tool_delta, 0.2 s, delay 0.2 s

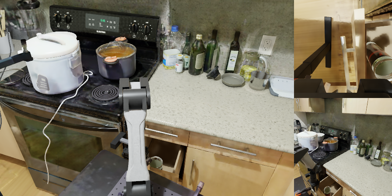R -12 857 676, -3 100 -9, 43 10 90, 17. Camera 1189, 0 58 82, 100 0 0

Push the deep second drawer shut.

R503517532503500501487
